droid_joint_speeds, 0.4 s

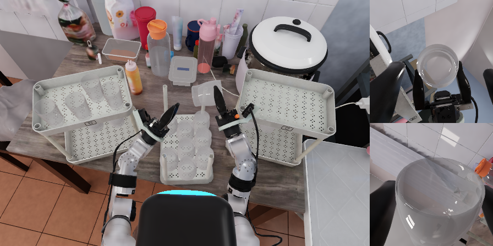R joints -47 -9 -19 -6 91 34 -24, 418 -96 362, 87 35 35, 44 -23 -87, 69. L joints -40 13 3 14 -93 30 -22, 393 28 323, 58 -62 53, -61 10 79, 71. Camera -4 6 907, 51 -1 -86, 1 -100 2

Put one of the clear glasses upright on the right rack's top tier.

[-0.31, -0.61, 0.04, 0.32, -0.27, 0.20, -0.12, 0.29, -0.17, 0.37, -0.21, 0.25, 0.67, 0.20, -0.62, 0.15]
